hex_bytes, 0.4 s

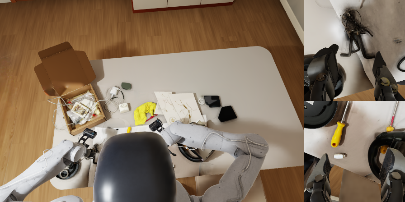R 72 1080 241, -5 100 7, 78 0 63, 80. L -376 1149 198, 6 99 15, 92 0 -38, 49. Camera 1225, -2 91 41, 100 2 0

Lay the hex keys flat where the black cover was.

8008008008008008005637DE7F385280678A80095D
